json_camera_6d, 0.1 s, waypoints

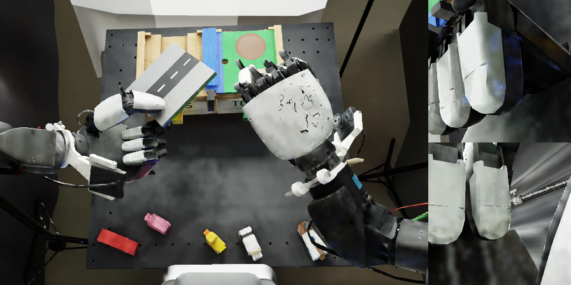R 64 -76 656, -58 -20 79, 46 72 52, 35, tips 39 102 69, 41 42 74, 22 74 4, 36 74 -10, 49 73 -28. L -74 -52 697, 71 -71 3, 45 48 75, 6, tips 25 -86 80, 24 -52 82, 23 -73 23, 39 -70 12, 57 -68 2. Camera 839, -5 -35 -94
{"right": {"position": [0.064, -0.076, 0.656], "rotation": [0.673, -0.665, 0.324, 0.463, 0.720, 0.517], "gripper": 0.035, "thumb": [0.039, 0.102, 0.069], "index": [0.041, 0.042, 0.074], "middle": [0.022, 0.074, 0.004], "ring": [0.036, 0.074, -0.010], "little": [0.049, 0.073, -0.028]}, "left": {"position": [-0.074, -0.052, 0.697], "rotation": [0.544, 0.515, -0.662, 0.453, 0.485, 0.748], "gripper": 0.006, "thumb": [0.025, -0.086, 0.080], "index": [0.024, -0.052, 0.082], "middle": [0.023, -0.073, 0.023], "ring": [0.039, -0.070, 0.012], "little": [0.057, -0.068, 0.002]}}

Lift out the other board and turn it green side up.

{"right": {"position": [0.020, -0.073, 0.655], "rotation": [0.709, -0.702, 0.069, 0.473, 0.545, 0.692], "gripper": 0.042, "thumb": [0.039, 0.101, 0.068], "index": [0.041, 0.043, 0.074], "middle": [0.022, 0.074, 0.004], "ring": [0.036, 0.074, -0.011], "little": [0.049, 0.073, -0.028]}, "left": {"position": [-0.073, -0.051, 0.697], "rotation": [0.537, 0.518, -0.666, 0.458, 0.484, 0.746], "gripper": 0.000, "thumb": [0.025, -0.086, 0.080], "index": [0.024, -0.052, 0.082], "middle": [0.023, -0.073, 0.023], "ring": [0.039, -0.070, 0.012], "little": [0.057, -0.068, 0.002]}}
